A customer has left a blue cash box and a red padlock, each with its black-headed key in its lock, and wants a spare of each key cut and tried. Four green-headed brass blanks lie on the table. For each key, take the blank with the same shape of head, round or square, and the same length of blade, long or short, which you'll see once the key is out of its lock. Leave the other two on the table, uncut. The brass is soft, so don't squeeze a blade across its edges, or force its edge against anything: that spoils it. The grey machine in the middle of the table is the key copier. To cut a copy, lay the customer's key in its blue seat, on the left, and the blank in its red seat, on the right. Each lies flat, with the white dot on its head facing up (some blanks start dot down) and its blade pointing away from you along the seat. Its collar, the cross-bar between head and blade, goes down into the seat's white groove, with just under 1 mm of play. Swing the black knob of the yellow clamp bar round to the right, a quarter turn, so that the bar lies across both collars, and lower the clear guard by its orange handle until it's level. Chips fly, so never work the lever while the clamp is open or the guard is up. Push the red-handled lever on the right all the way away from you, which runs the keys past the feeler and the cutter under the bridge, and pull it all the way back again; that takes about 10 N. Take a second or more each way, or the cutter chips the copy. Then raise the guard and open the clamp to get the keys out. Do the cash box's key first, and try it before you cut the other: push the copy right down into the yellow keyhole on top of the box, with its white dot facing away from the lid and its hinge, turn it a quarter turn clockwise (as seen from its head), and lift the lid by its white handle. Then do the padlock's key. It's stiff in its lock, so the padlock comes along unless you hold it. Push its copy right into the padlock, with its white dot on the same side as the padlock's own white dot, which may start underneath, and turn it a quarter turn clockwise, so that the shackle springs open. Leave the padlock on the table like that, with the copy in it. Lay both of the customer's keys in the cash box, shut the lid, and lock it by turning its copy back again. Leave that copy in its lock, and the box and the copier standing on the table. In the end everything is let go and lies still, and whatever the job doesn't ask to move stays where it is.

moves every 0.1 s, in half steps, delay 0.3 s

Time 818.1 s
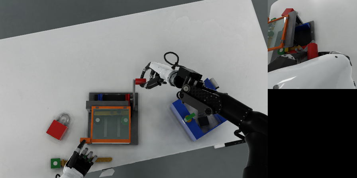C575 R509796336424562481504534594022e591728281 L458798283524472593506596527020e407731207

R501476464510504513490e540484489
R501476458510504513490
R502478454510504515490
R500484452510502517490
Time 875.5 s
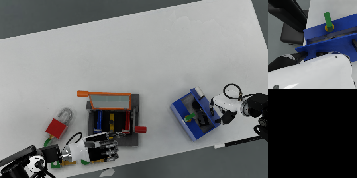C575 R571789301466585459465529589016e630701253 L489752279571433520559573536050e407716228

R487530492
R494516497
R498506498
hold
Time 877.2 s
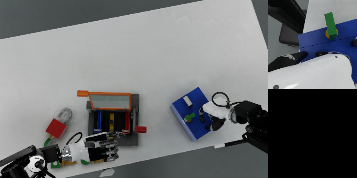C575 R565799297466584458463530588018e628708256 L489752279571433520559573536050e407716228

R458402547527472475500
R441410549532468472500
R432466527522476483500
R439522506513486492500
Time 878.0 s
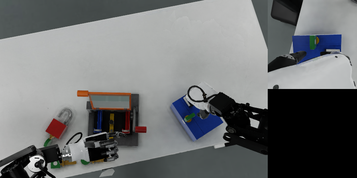C575 R553782307495597474450520584029e622707266 L489752279571433520559573536050e407716228

hold
hold
hold
R498508498
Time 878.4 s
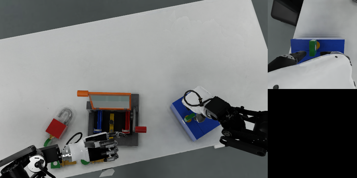C575 R552786305496596473449521584029e621710267 L489752279571433520559573536050e407716228

R497518494
R499524490
R499524492
R499520494
R499516494
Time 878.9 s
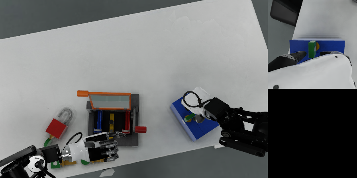C575 R552788304495596474449520584029e621711267 L489752279571433520559573536050e407716228

R501508496
hold
hold
hold
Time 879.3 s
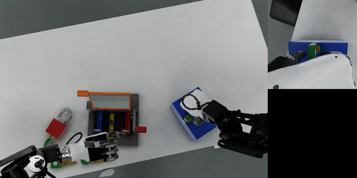C575 R552792303495596474449520584029e620713267 L489752279571433520559573536050e407716228

R500500500500502500468
R500500500500500500468
R500500498500500502492
R500500498500500500492
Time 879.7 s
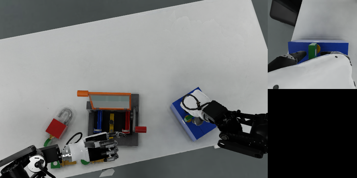C575 R552792303495596474450520584012e620713267 L489752279571433520559573536050e407716228

R500500498500500500492
hold
hold
hold
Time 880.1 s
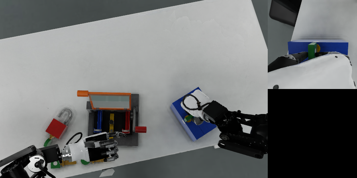C575 R552792303495596474450520584012e620713267 L489752279571433520559573536050e407716228

hold
R500500500500492500492
R500500500500486498492
R500500500500476498492
R500500502502466496492
R500500502502462496492
R500500502502460496492
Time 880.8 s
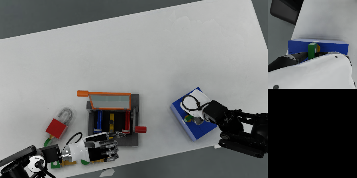C575 R552792303498597474443520580012e621712267 L489752279571433520559573536050e407716228

R498500502502460498492
R498500502502460498492
R498500502502460498492
R498500502502460498492
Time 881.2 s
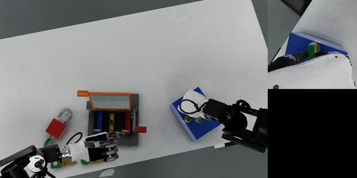C575 R551792303507597477423520561012e620709267 L489752279571433520559573536050e407716228

R498500502502460498492
R498500502502460498492
R496500501504460501492
R496500501504458501492
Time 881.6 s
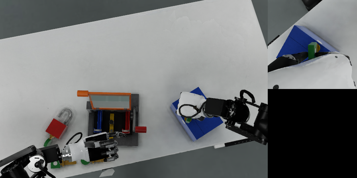C575 R551792303515597482409520536012e619707269 L489752279571433520559573536051e407716228

R496500501504458499492
R496500501504460499492e477474523
R496500501502460500492e475470525
R496500501504458501492
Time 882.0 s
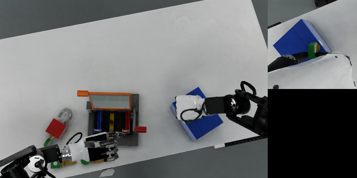C575 R551792303520597489402520507012e617705271 L489752279571433520559573536051e407716228

R496500501504458501492
R496500501504458501492
R494500501504458501492e467474524
R494500499504458502492e456458529
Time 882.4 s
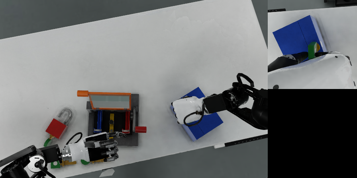C575 R551792303521598498404520479012e613701275 L489752279571433520559573536051e407716228

R494500501504462501492
R494500501502468500492
R494500501502476500492e468478516
R494500499502480500492
